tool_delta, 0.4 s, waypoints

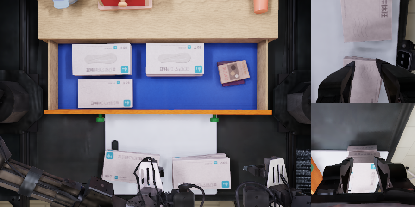R 252 650 -209, -36 93 -2, 4 -1 -100, 34. L 3 658 -214, 33 94 3, 4 2 -100, 34. Camera 755, -1 100 -1, 100 1 0

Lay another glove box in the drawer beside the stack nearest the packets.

R497497512502501499499 L510506505499501500499
